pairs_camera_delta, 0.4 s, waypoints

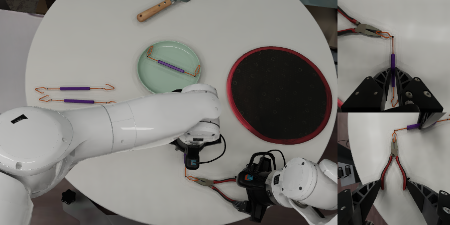R 173 197 846, -37 26 89, 26 -89 36, 62. L 45 91 881, -5 36 93, -100 -4 -4, 7. Camera 865, 5 -36 -93

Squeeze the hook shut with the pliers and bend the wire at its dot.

R: rotation rx=+0.0 ry=+0.0 rz=+0.0 grip=-41 | L: position x=+12 y=+2 z=+0 rotation rx=-0.4 ry=+3.1 rz=+7.1 grip=-7
